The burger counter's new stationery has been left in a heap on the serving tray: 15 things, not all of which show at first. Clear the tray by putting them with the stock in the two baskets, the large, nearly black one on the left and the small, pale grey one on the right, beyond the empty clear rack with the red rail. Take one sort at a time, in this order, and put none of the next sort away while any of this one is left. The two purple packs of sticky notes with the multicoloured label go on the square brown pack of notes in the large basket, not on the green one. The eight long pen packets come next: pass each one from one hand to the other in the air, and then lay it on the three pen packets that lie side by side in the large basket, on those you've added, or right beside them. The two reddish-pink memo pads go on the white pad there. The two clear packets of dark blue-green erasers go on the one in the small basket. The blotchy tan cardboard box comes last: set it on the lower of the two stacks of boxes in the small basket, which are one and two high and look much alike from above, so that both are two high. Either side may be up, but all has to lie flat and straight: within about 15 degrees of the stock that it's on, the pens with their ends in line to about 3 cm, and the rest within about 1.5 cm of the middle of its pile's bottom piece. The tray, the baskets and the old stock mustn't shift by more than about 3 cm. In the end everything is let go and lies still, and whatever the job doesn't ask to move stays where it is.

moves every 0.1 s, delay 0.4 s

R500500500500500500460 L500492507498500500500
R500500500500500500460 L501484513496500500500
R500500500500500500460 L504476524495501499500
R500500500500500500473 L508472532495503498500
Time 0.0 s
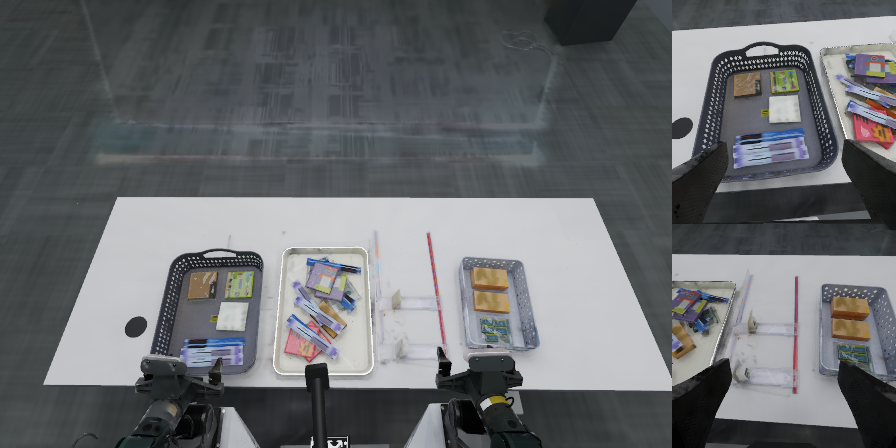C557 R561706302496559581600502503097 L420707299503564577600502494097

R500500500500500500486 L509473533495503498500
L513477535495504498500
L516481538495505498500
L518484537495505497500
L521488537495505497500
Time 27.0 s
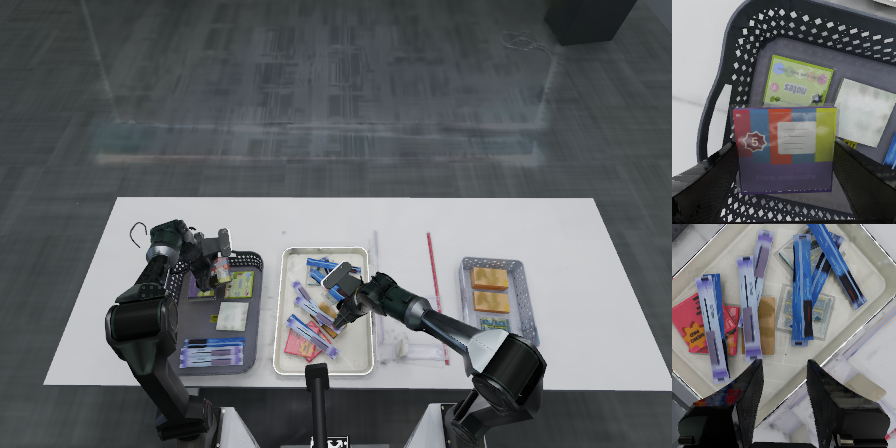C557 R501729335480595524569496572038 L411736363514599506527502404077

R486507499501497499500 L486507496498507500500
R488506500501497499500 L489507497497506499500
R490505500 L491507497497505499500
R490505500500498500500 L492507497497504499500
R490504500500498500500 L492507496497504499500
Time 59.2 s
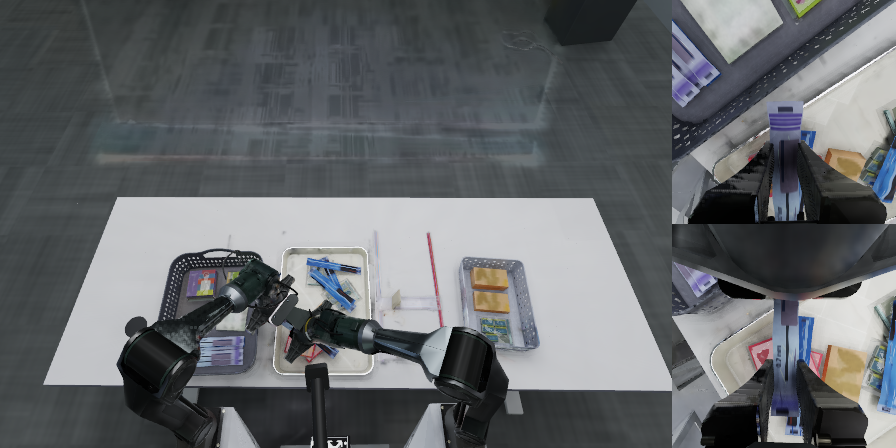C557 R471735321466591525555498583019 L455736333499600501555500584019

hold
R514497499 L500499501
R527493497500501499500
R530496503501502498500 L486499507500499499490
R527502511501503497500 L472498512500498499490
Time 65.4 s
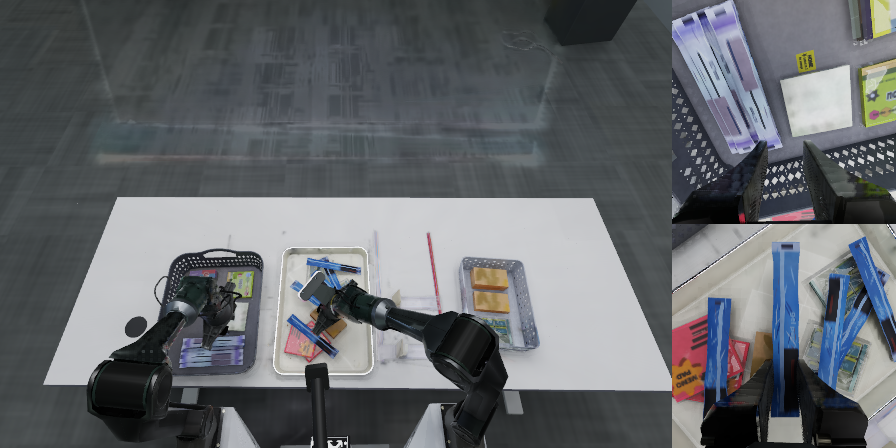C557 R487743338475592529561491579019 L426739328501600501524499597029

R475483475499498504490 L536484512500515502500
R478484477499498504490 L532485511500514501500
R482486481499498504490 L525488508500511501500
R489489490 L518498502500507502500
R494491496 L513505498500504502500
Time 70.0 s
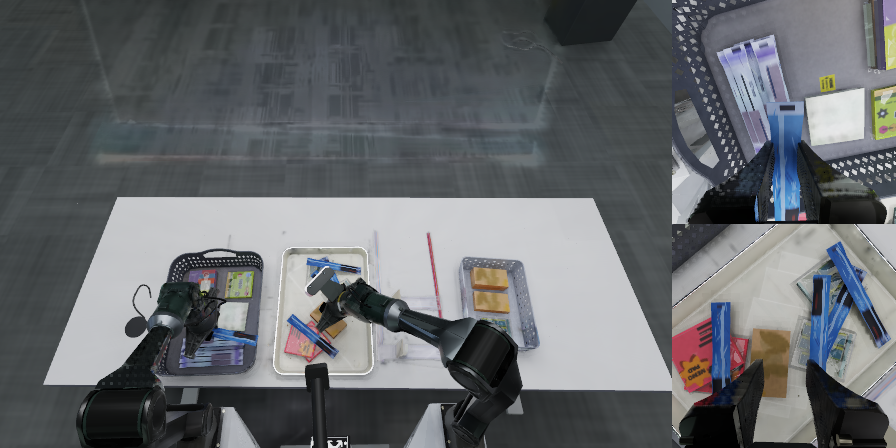C557 R491737340473591532567494574037 L415735320499600499517501599019

R507522505 L492522491500494498490
R507523504499500498500 L493524491499494498490
R507522503 L494522491499495498490
R506519502 L495518492500495499490
R505517501 L497515493500496499490
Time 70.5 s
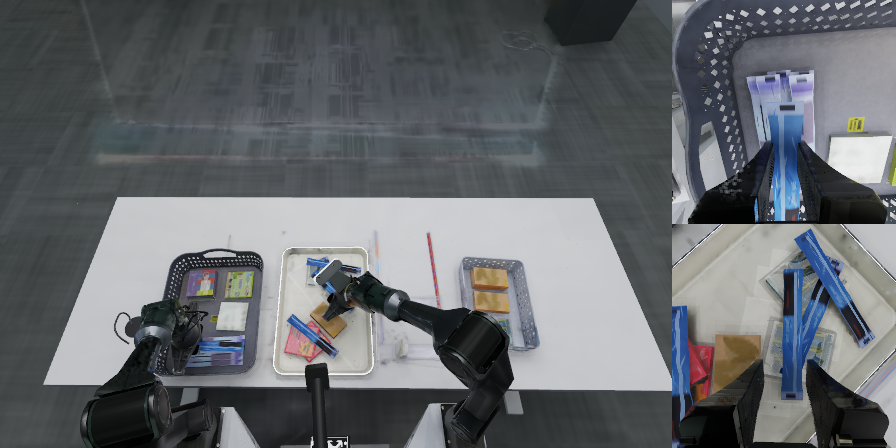C557 R496743347476591533571493571037 L406742314498600500502500600019

R505515500500500498500 L498512494500497499490
R505515499 L500511495
R504515499 L502511495
R504516498 L503511495
R504516498 L503511495
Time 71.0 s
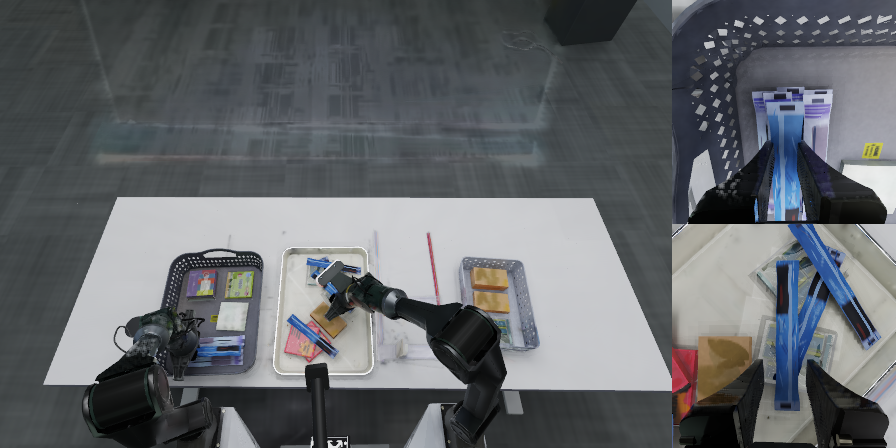C557 R497748349476591533571493570037 L403749312498600501496499600019

R504515497 L503510495
R504512497 L503507495
R504510497 L504504495
R504509498 L504503495
R504509497 L503503494
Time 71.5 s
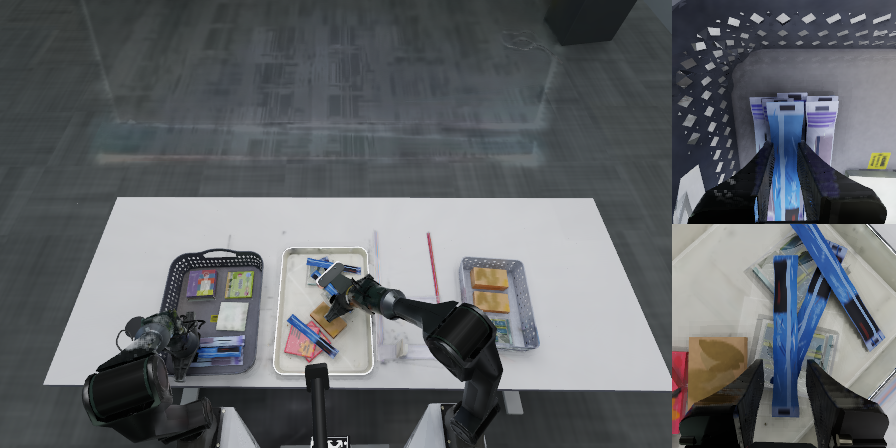C557 R497751349477591534571492570037 L403753312498600501495499600019

R504509497 L503503494
R503507498 L503502495
R502504499 L502501497
hold
hold
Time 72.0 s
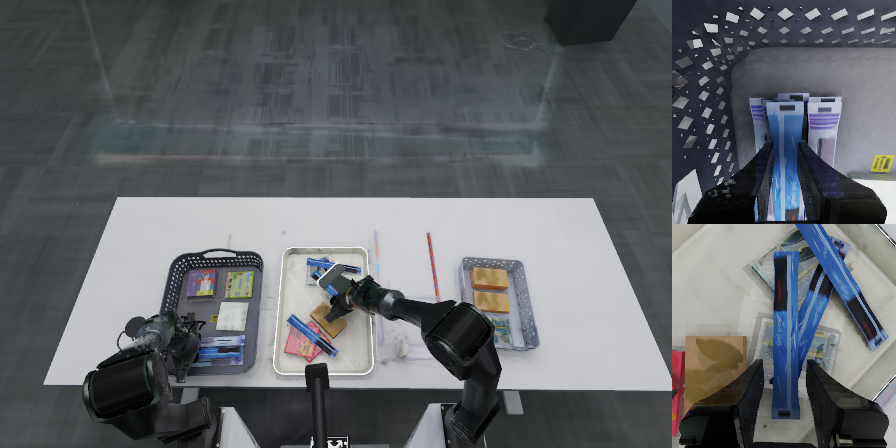C557 R497752349477591534571492570037 L403753312499600501495499600019

hold
hold
R500500500500500499472 L500500501500500500514
R500499501500500499472 L500500500500500500512
R500499501500500500484 L500499500500500500507
R500499500499499500491
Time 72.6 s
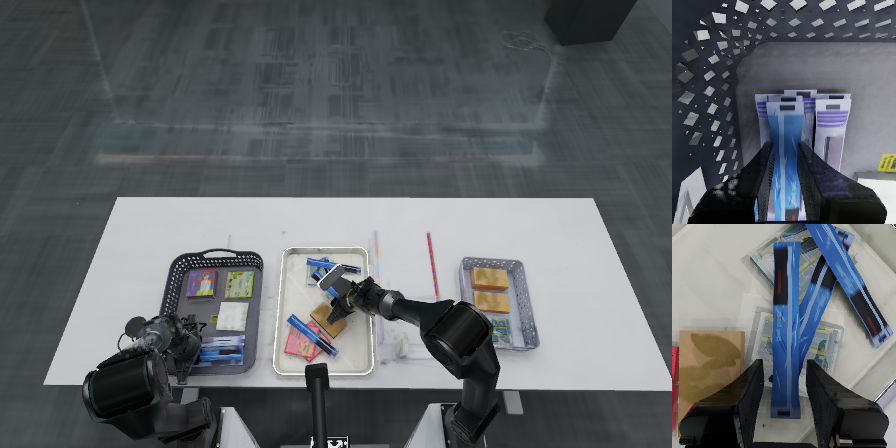C557 R498754348478592533571492570037 L404754311500600500495500600019

R499496499499499500491 L501485501
R499493499499500500491 L503471503
R494486494499499500490 L515469509500506500500
R488479488 L526473515499511500500
R484474486500498502490 L532478518500514501500
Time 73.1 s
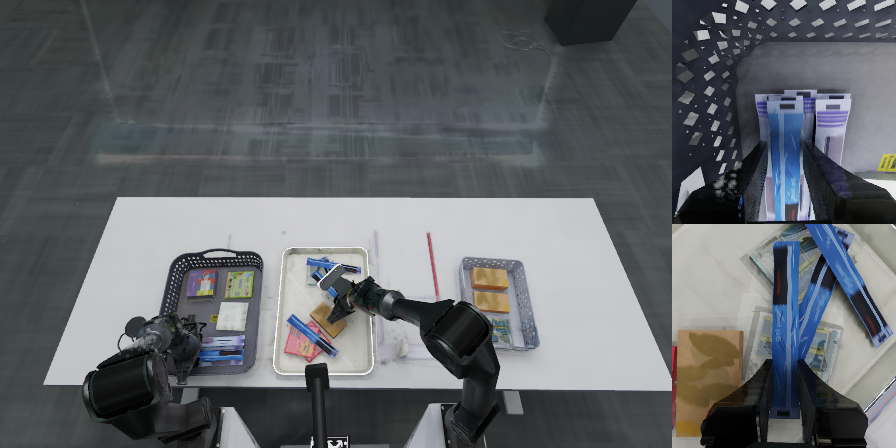C557 R498754348478592533570491571019 L404754311500600500495500600029

R478475482500496503490 L534480519500514501500
R476477480500496504490 L534481520500514501500
R475479478500496503490 L535482520500514501500
R474480477500496503490 L535483520500514501500
R474481477500496504490 L535484519500514501500
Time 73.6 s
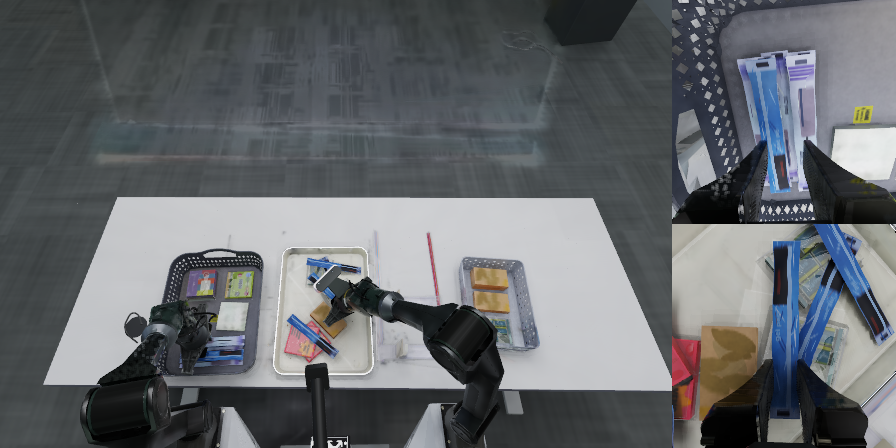C557 R496749345478592531569492572019 L412744315501600500506500600029

R474482477500495504490 L535484519500514502500
R474482476500495504490 L535484519499514502500
R473482476500495503490 L535484519499514502500
R473482475500496503490 L535484519499514502500
R473482475500496504490 L535484519500515502500
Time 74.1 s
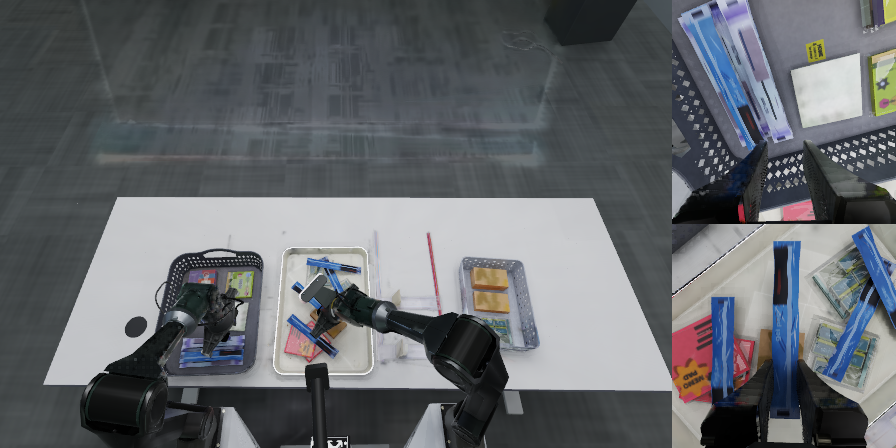C557 R486744336474592529564494577019 L428738324501600501526498597029

R475483476499496504490 L533484518500514502500
R478484480500496503490 L529486516500513501500
R482486484500497502490 L522489513500511502500
R488490490 L516498505500507502500
R494493495 L512505499500504502500
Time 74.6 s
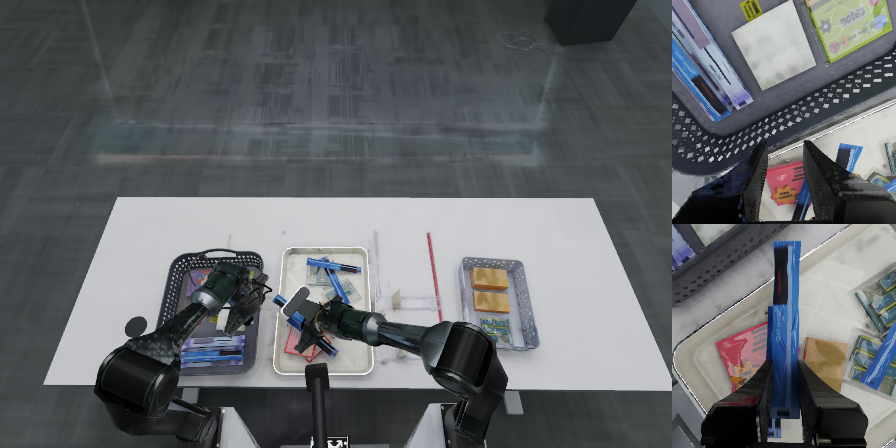C557 R476739326469591526559497581019 L443732332501600501545499589029

R497496498 L509509496
R498496498 L507509497
R497496498 L505509498
R497496498 L504508498
R498496499 L504508498
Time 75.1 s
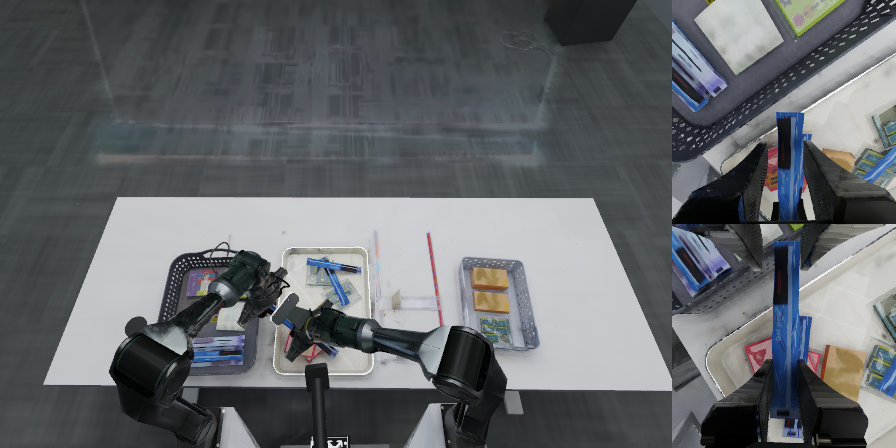C557 R471736322467591525556498583019 L451731335501600500554500584029

R499498500 L504508498
R499498500 L503507498
L502505499
L500503500
hold
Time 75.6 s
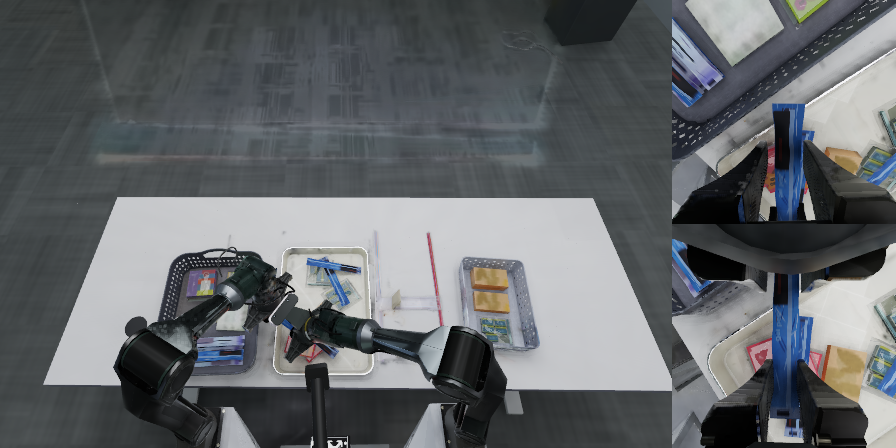C557 R471736321467591525556498583019 L454734333500600500554500584029

hold
hold
L499500501500500501480
L500500501500500501480
L500500501500500500490
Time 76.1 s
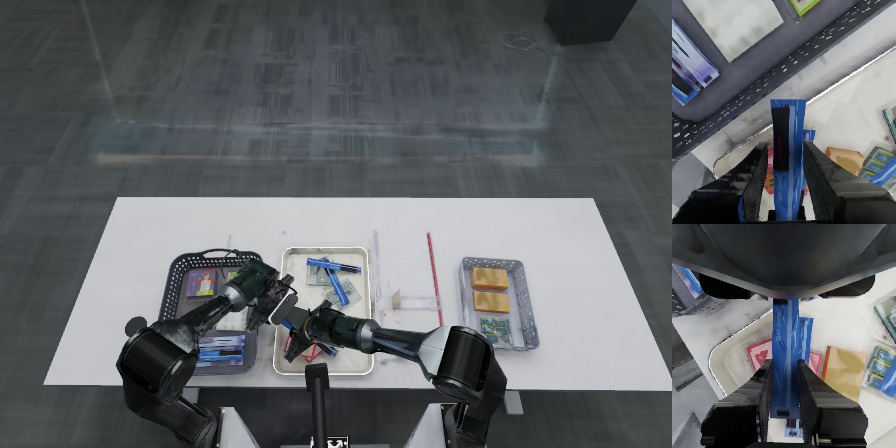C557 R471736322467591525556498583019 L455736333500600500554500584029

L501499502500500500491
L501499501500500500491
L500499501500500500491
L501499502
hold
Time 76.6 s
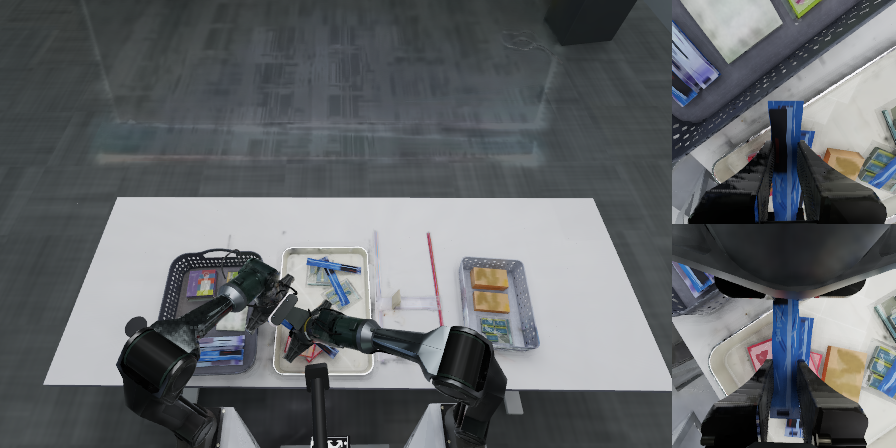C557 R471736321467591525556498583019 L455736333500600500555500584019

hold
R500500500500500501520
R500500500500500501520
R500500500500500501513
L500499501
R506501497 L492499505
R511500494 L484499510
R514499492499500499500 L471499510500497500490
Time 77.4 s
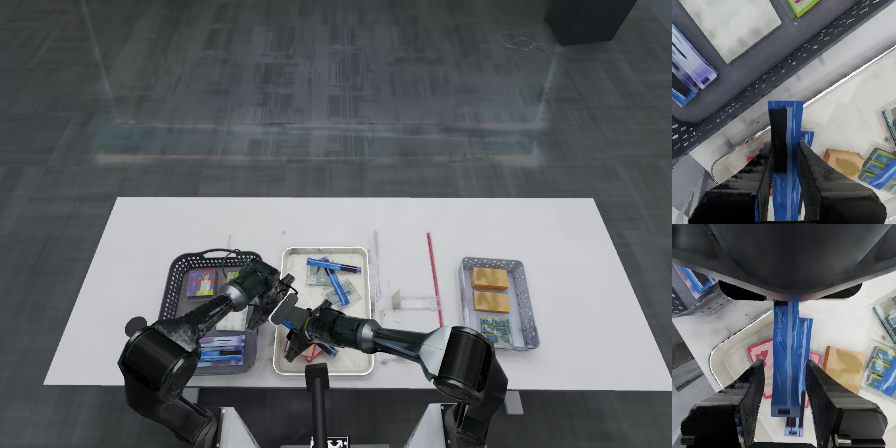C557 R471735322466591525556498583036 L455736333500600500555500584019

R513499493 L461500508500494500490
R512499494 L462500503500493500490
R512500493 L462501493500490500490
R512500493 L461500486500487500490
R512500493499500498500 L461500483500485500490
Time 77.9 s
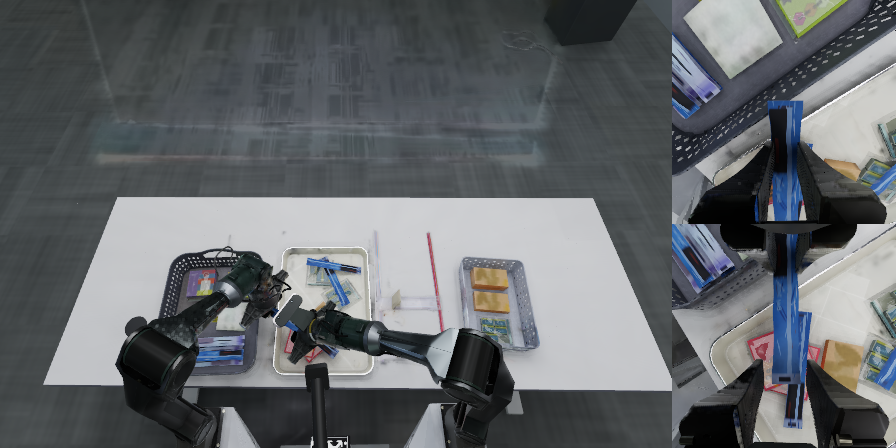C557 R473734320466590525556498583037 L449736336500600501553500585019

R512504495498502497500 L461500482501484499490
R513508496497503496500 L461501481501484499490
R514511497497503496500 L463501482501484499490
R515512498497503496500 L463503481501484500490
R514511498497503496500 L463505482501485500490
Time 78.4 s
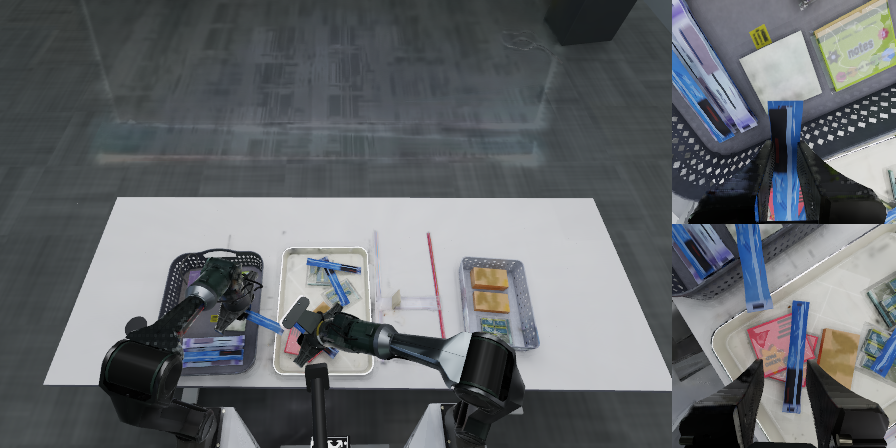C557 R477733318465590525556498583037 L433736333498600499538501593019

R513510499497503496500 L465506483501486500490
R511508499497503497500 L476504487501491499490
R511508499497502496500 L481504489501492499490
R510508499498502496500 L483504490501493500490
R510507499498502496500 L484504490501493499490
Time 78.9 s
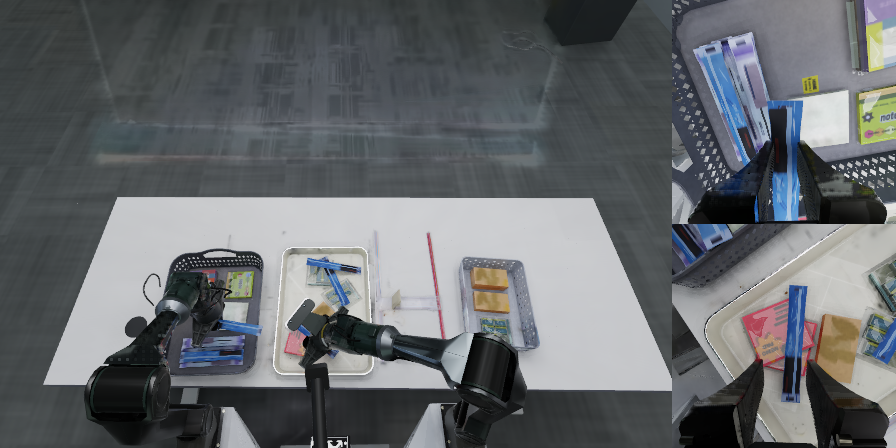C557 R481735317469592524558499581037 L417737327498600499514501599019

R510507499498502497500 L487503491501494499490
R510507499498501497500 L489503492501495499490
R509507499498501497500 L492503494501496499490
R507506499499501497500 L493503494501496499490
R507505499 L494502494501496499490
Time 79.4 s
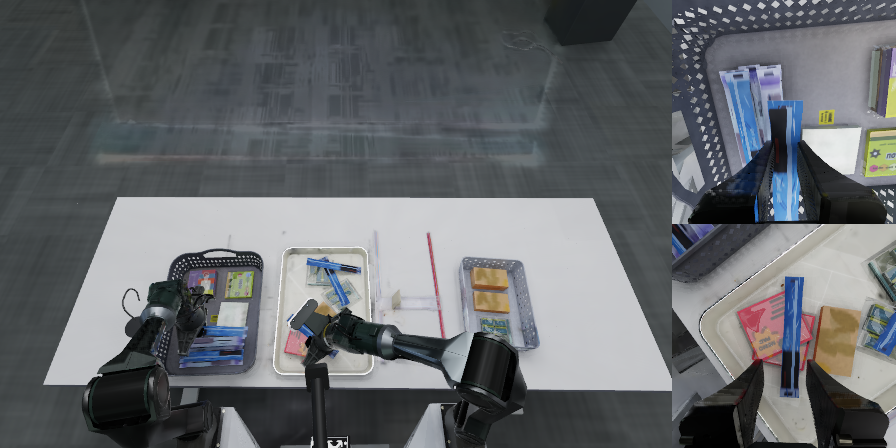C557 R483737317471593522560500580037 L408738323497600499503501600019

R507506499499501497500 L494502494501496499490
R507506499499501497500 L495502495501497499490
R507505499 L498502496
R506505499 L500502497
R506505500 L501501497
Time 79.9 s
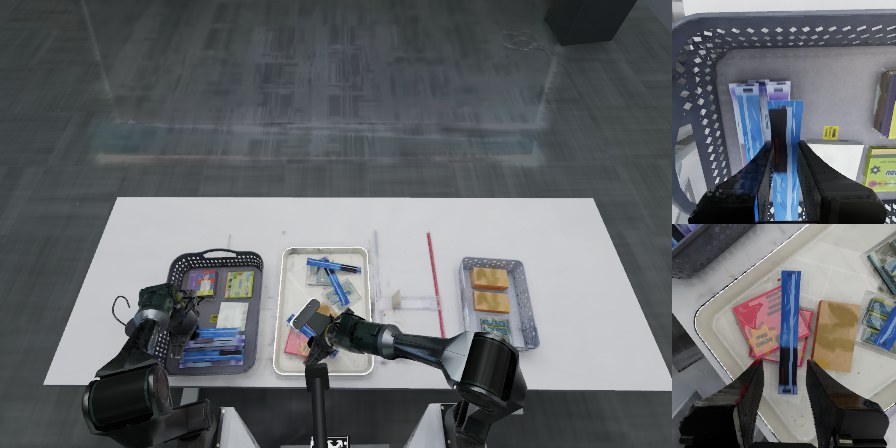C557 R484738317472594522561500579037 L404739321497600499497501600019

R506504500 L502501497
R506504500 L502501497
R505504500 L502501497
R504503500 L502501498
R502502500
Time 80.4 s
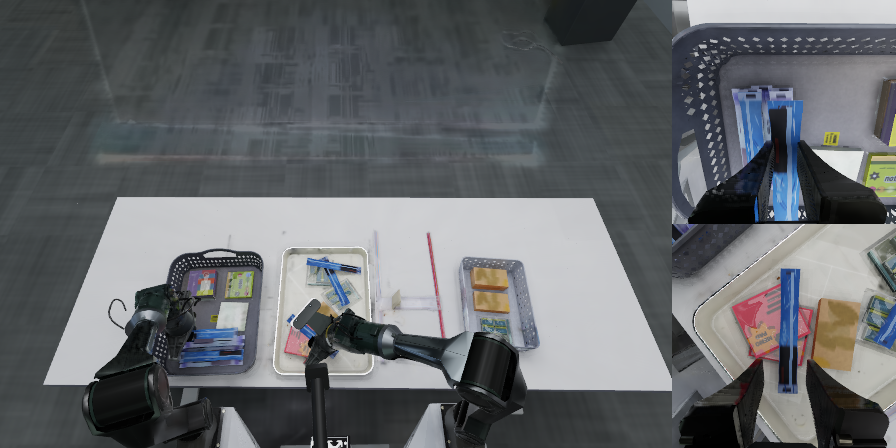C557 R484738317472594521562500578037 L402739321497600500495500600019

hold
hold
hold
R499512500 L500511500499500501490
R499521500501500500500 L500519500
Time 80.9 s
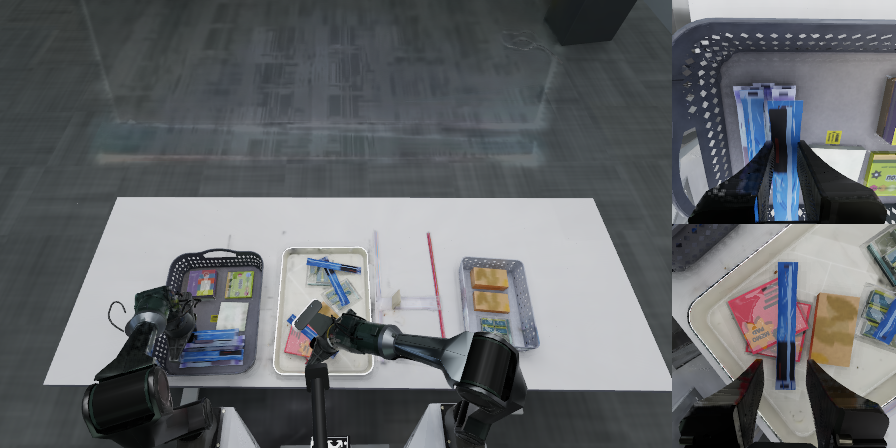C557 R486739317474594521562500578037 L403739320498600500495500600019

R498525500 L500524500
R496516500502499501500 L500518500
R495512501 L500515500
R496511501 L500514500
R496513499501499501500 L501515499
R496512499 L501513499498501501490
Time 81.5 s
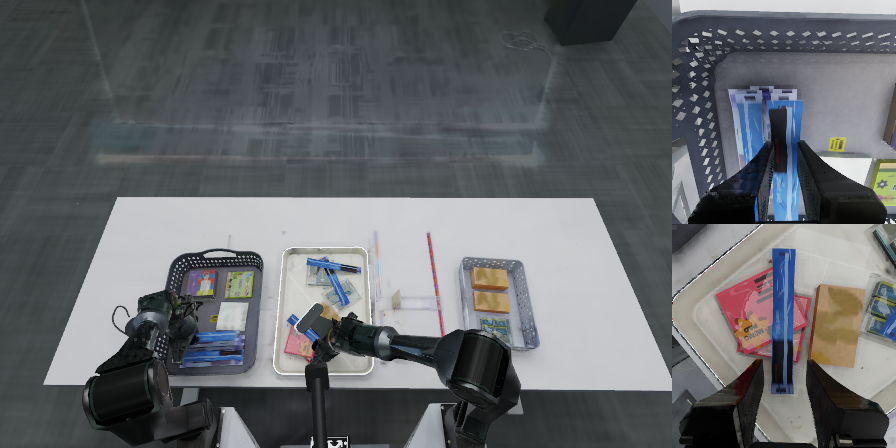C557 R487745317476595522563498578037 L402744320498600501494499600019

R496510499 L501512499
R496509498 L501511499
R496509498501500501500 L501511499
R496509498 L501511498
R495506498 L501508498
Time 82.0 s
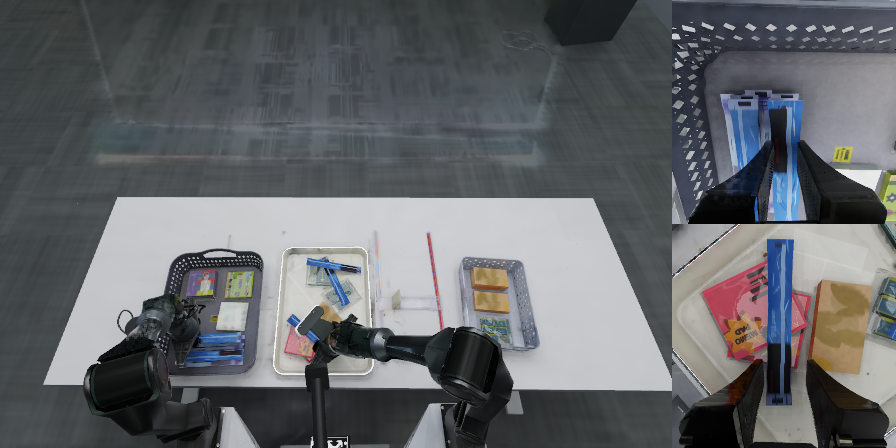C557 R487749318477594523563497578037 L402749320498600501494499600019

R495503498 L501505498
R495501498 L501504498
R495500498 L501503498
R495500497 L500503498
R496500497 L501503498
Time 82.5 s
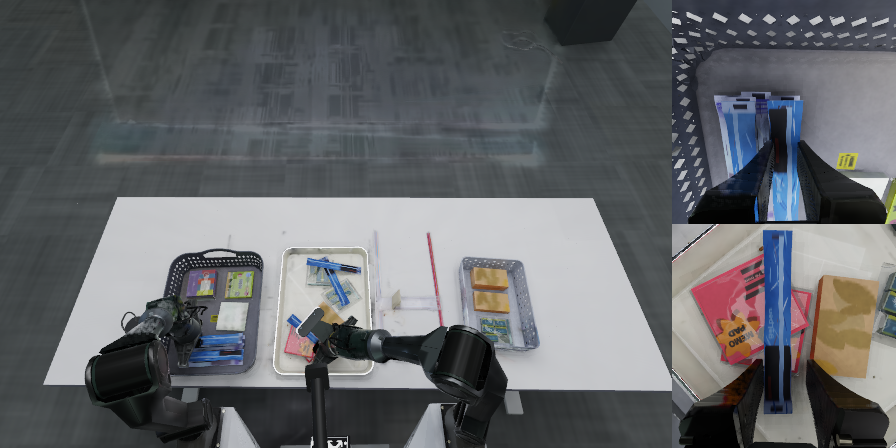C557 R487752318477594524564496577037 L403752320497600501493499600019

R496500498 L500503499
R498500499
hold
hold
hold
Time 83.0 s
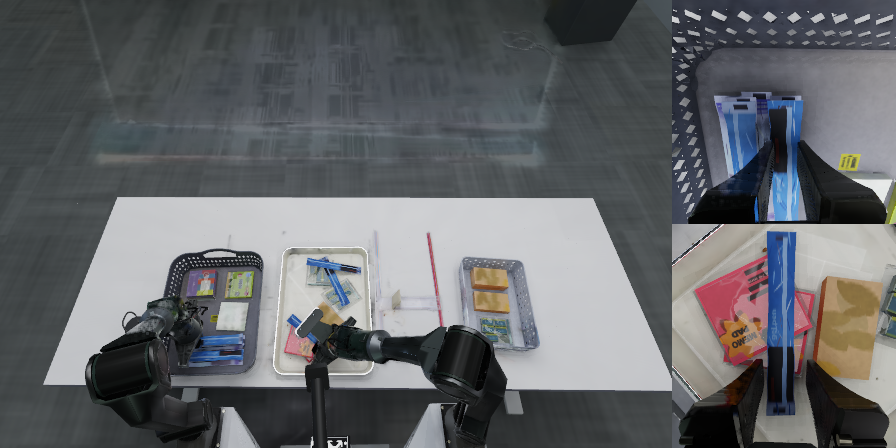C557 R486752317476594524563496577037 L403752320497600500494500600019

R500500500500500500472 L500499501501500501514
R500500499500500500472 L500499500501500501512
R499500499500500500484 L500499500500500500507
R500500499500500499491
R499492501500499499491 L500492500
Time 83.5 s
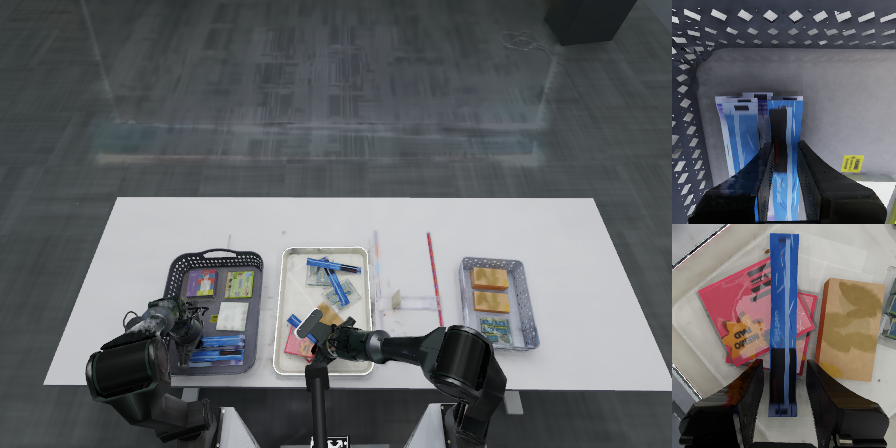C557 R486753317476594524563496578031 L403753320497600499494501600020

R497485502500499500491 L499487500
R496480503 L509477504501503500500
R494476504 L520470509501508500500
R495477504 L523471510500509500500
R492480504500500501490 L529476512500511499500
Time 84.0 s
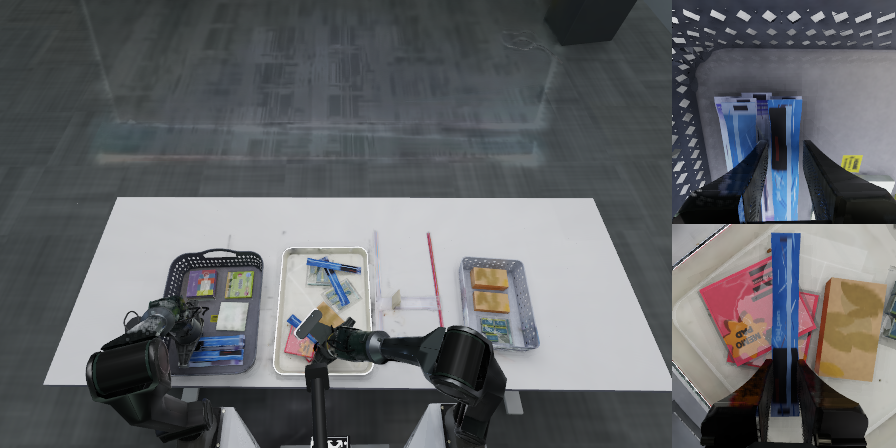C557 R486752317476594524562496578019 L403752320496600500494500600029

R490483504500499501490 L533481513500512499500
R487484504 L537482515500514499500
R486485504499498501490 L539482515500514499500
R486486503 L540482515500514499500
R487488503499498501490 L540483514499514499500
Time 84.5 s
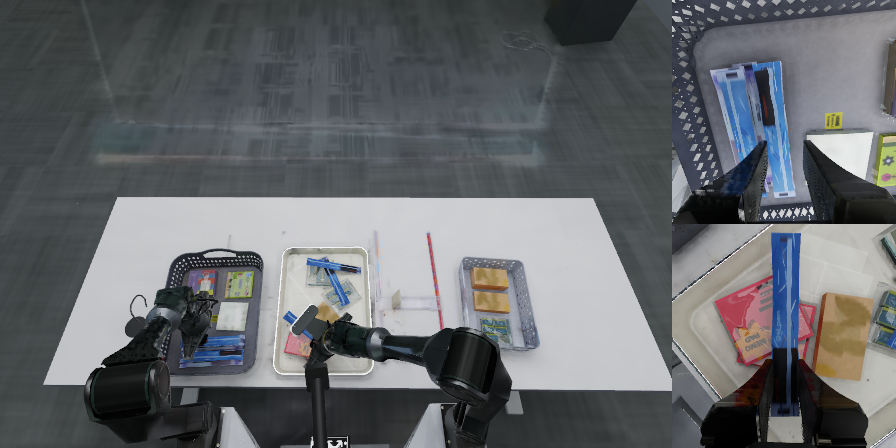C557 R484746318476594523561496579019 L411743323497600500507500600029

R487488503499498501490 L540484514499515499500
R487488503 L540485514499515499500
R487488504499498500490 L540485513499515499500
R487488504 L540485513498515499500
R487489503499498500490 L538485512498514499500
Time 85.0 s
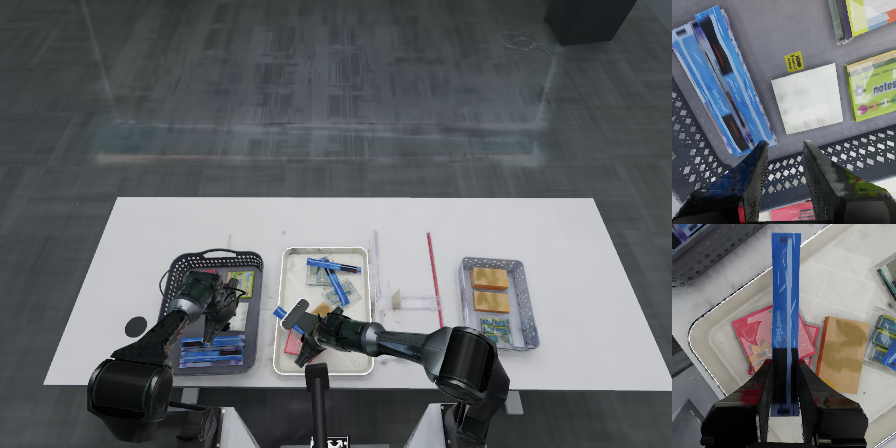C557 R478741319474594523559497581019 L427737330498600502528499596029

R489490503 L533487511498513499500
R491491502499498501490 L526489508499511499500
R494494501 L519499502499507500500
R497496500 L515506497499503500500
R499497500 L512510495
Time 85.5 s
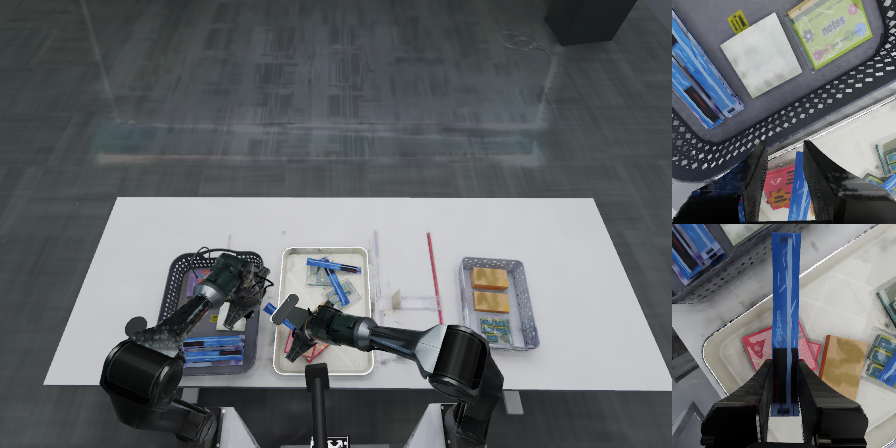C557 R473737321473594522557497582019 L443731336499600502548499588029

R499497500 L509510496
R499497501 L507510496
R499497501 L506509496
R500497500 L506509496
R500498500 L506508496
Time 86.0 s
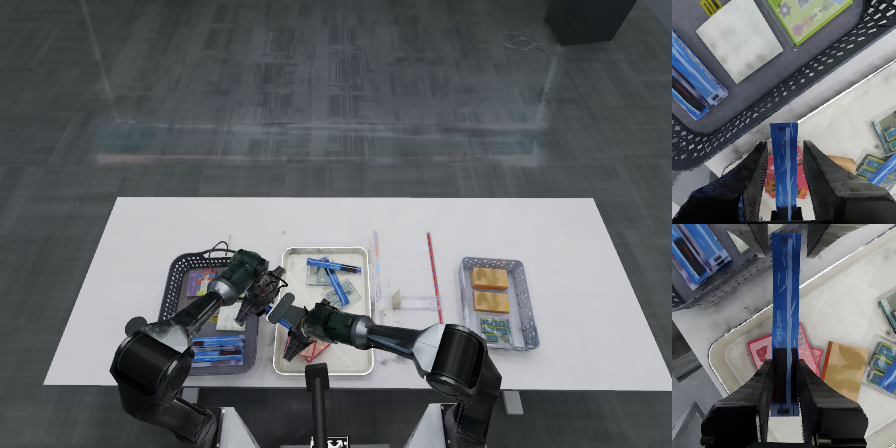C557 R471736321472594521555498583019 L450732336499600501555500583029

L505508496
L503506497
L502504498
L501502499
hold
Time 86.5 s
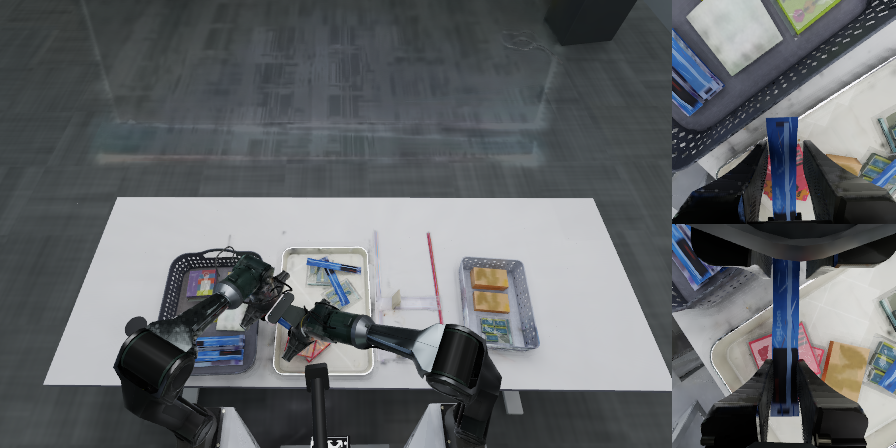C557 R471736321472594520555498584019 L452735335499600501555500584029

hold
hold
L500501499499500500480
L500500498499500500480
L499500499500500500490
L499500500500500500491
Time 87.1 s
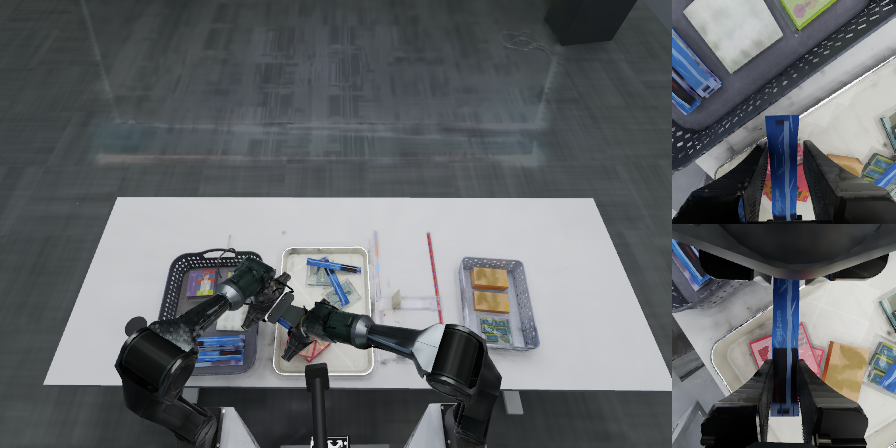C557 R471736321472594520555498584019 L452736334499600501555500584029

L500500500500500500491
L500500499500500499491
R500500500500500500520
R500500500500500500520
R500500500500500500513
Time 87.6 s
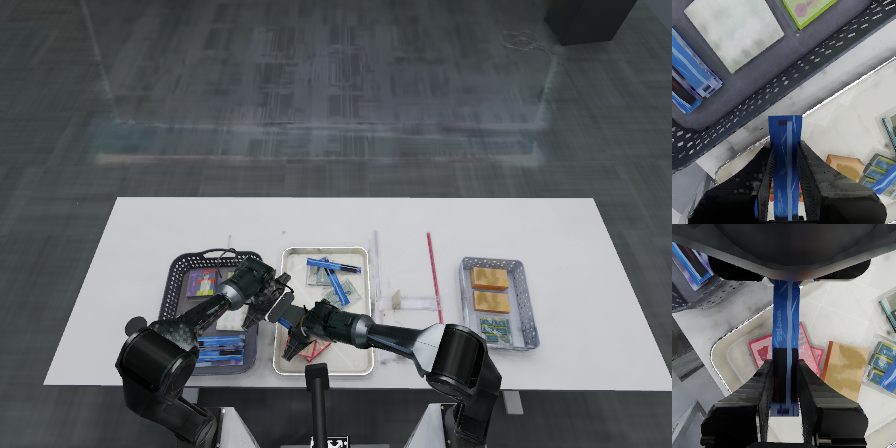C557 R471736321472594520555498583019 L452736334499600501555500584019

L500498501
R514495499501499501500 L495498504
R528489499501498501500 L491499507
R527491499 L491499507
R522499513500496502500 L481498506500497500490
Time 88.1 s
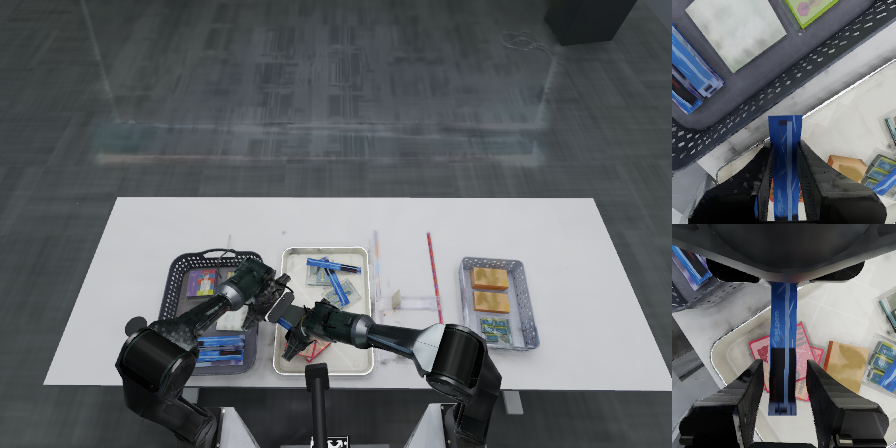C557 R471736321472594520555498583037 L452736334499600500555500584019

R518507526500493504500 L471497506500495500490
R519511535501491504500 L463496505500494500490
R513508525501493503500 L474496503501496500490
R512508525501493503500 L475496493501493500490
R513512528500493503500 L472495484500489500490
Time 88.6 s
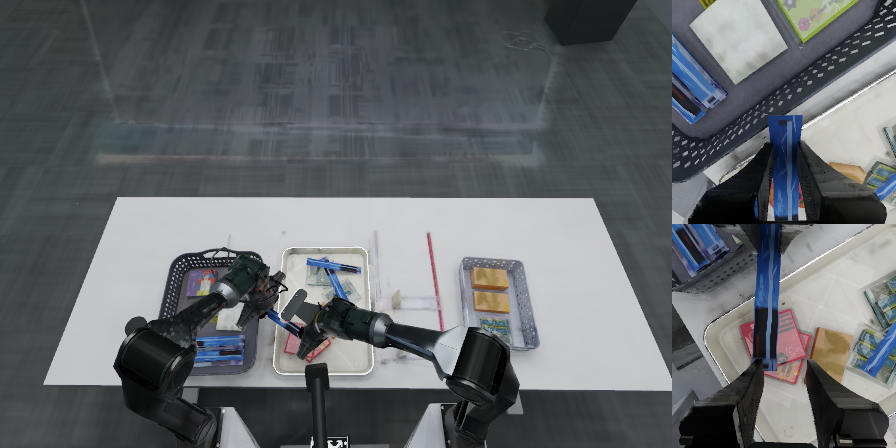C557 R479732323469593520552499585037 L448736336499600500554500584019

R517515534500491504500 L466494478500487500490
R518515538500491504500 L463494477500485500490
R517514538501490504500 L463495476500485500490
R516512538501490504500 L464496477500485500490
R517512536500490504500 L464499476500486500490
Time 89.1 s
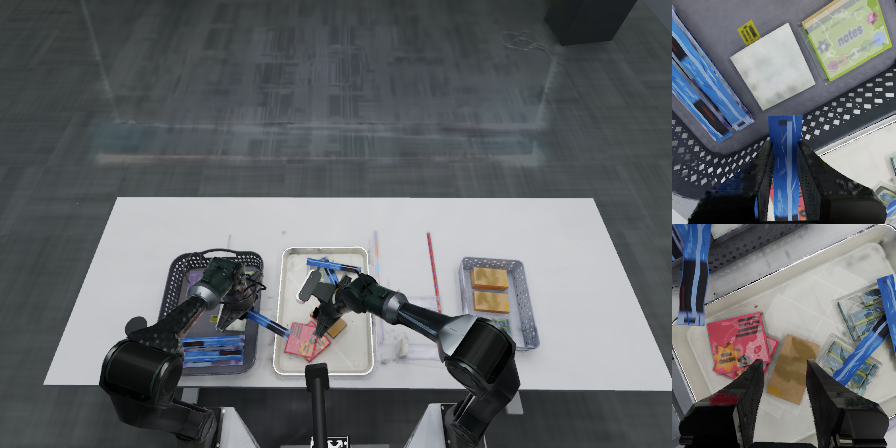C557 R485734335462591517543501590037 L435735333499600500545501589019

R517513536499490504500 L464502476500486500490
R517513535499490504500 L465503476500486500490
R517512535499490504500 L467510478501486500490
R517512534498490504500 L469517479501486500490
R516512533498490505500 L470521481501486501490
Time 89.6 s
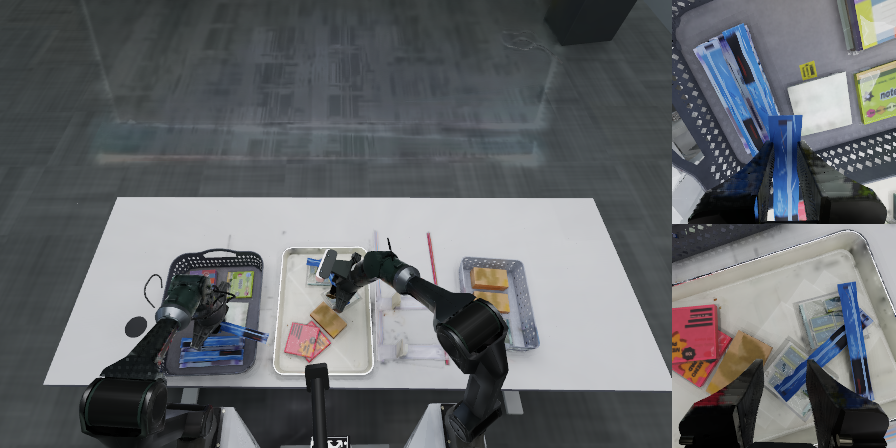C557 R492739352454588513531502595037 L419734324498600501525500597019

R511509520498493503500 L480514489501490501490
R507515511498494502500 L485516493501493500490
R505520507498496502500 L488519495500494500490
R503522505498496502500 L488522494500495500490
R504521505498497501500 L491519495500495500490
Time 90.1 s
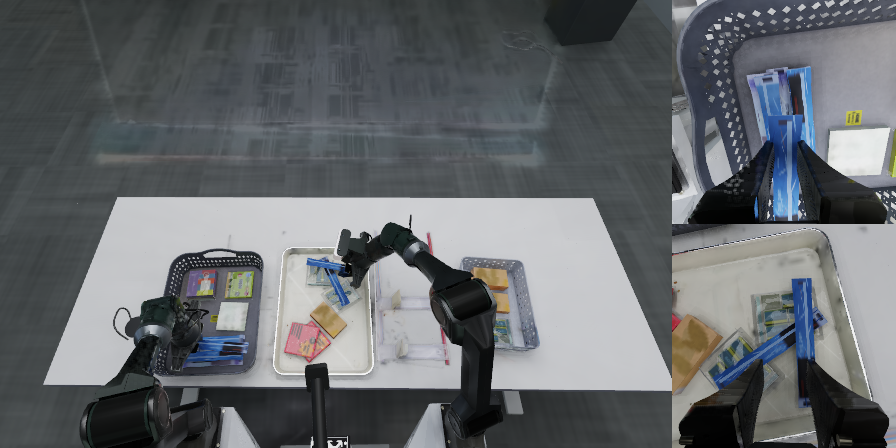C557 R499742369448585508519503598037 L406739314498600499505501600019

R503517505 L492516496500496500490
R502514503 L494513497500496500490
R501511501498499501500 L496509498
R501510500 L498508498
R501511499 L499509499
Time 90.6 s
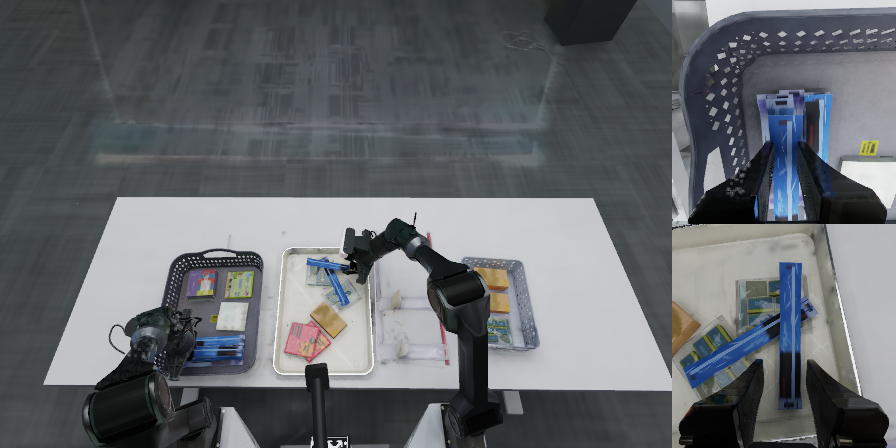C557 R501749373446584505513503599037 L402746311498600500497500600019

R501512499 L500510499
R501513499 L500510499
R501512499 L500509500
R501509500 L500506500
R501507499 L500503500
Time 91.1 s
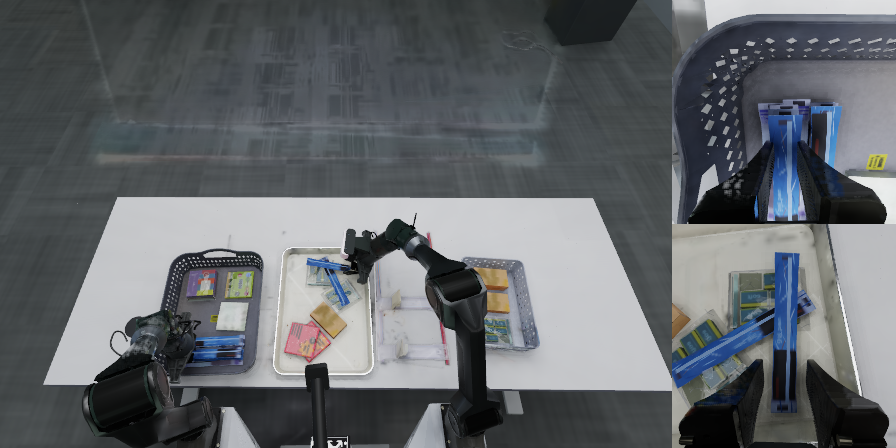C557 R502752374445584504512503599037 L401750311497600500495500600019

R502506499 L501502499
R502505499 L501502499
R502505499 L501502499
R501505499 L501502499
R501504498
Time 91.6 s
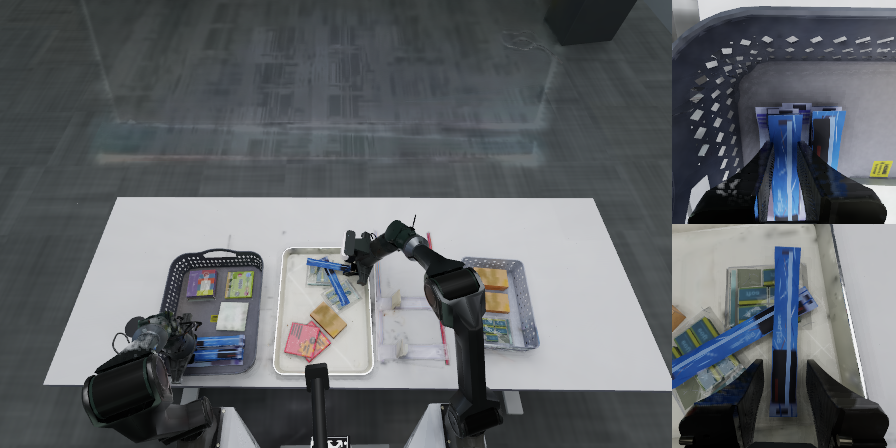C557 R501754374445583503511504599037 L400752311497600500495499600019

R500502499
R500501498
hold
hold
hold
hold
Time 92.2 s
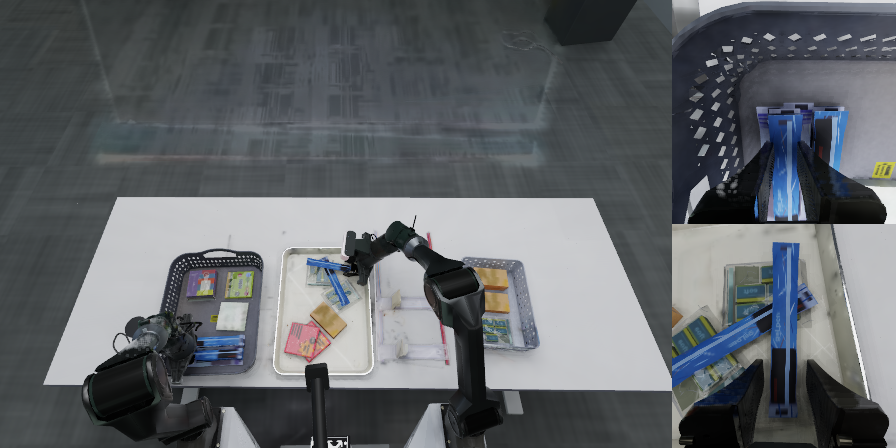C557 R502755374445583503512504599037 L401753311498600500494500600019

hold
R500500500500500500472 L500499499500500500514
R500500500500500500472 L500499499500501500512
R500500500500500500484 L500499500500500500507
R500500500500500500491
R496485493500500499491 L506482503500501500500
R491471485500500499491 L512465506500502500500
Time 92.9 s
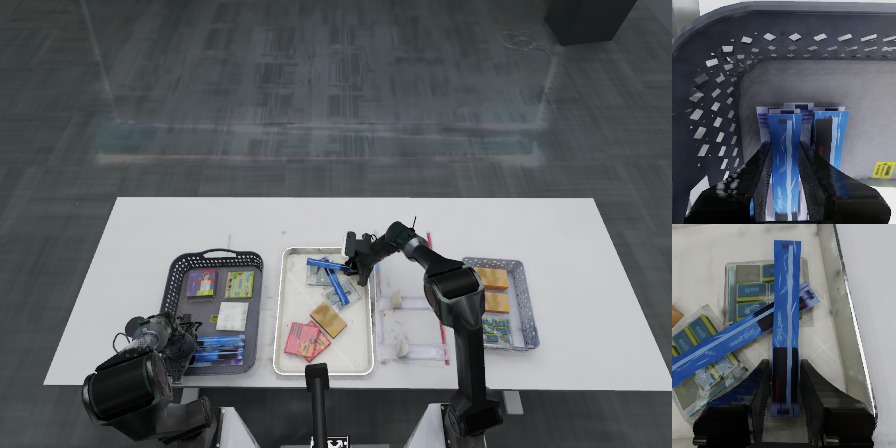C557 R502755373445583503512505599022 L401753311498600500494500600026

R485470475501501498490 L522465510500504500500
R479476466501501497490 L530472513500505500500
R477485463501501496490 L533481514500505500500
R478488464501501496490 L533483516501504500500
R479488466502502496490 L533484517501504500500
